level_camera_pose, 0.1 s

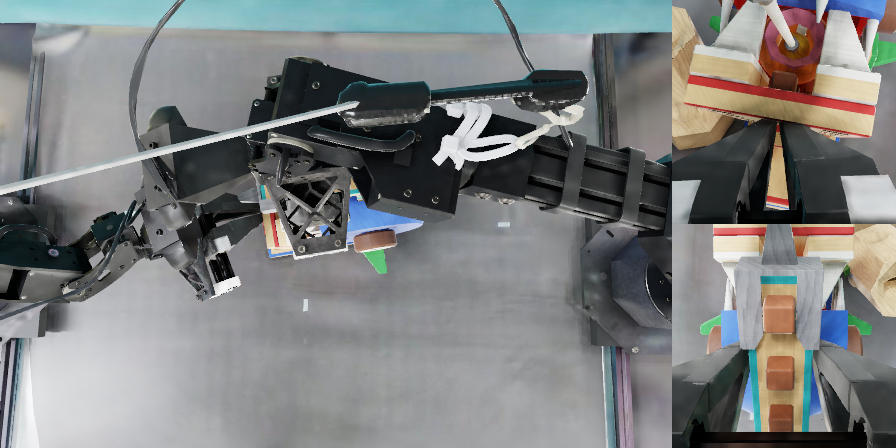R -25 482 98, -2 100 -1, -17 1 99, 31. L -91 582 84, 80 50 32, 37 -1 -93, 0. Camera 721, 0 99 12, 100 0 0
R494620274498600499483501599031 L477646271580550532537499407000

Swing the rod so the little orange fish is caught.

R494619274494600498483501599000 L478645271580550532538500407000
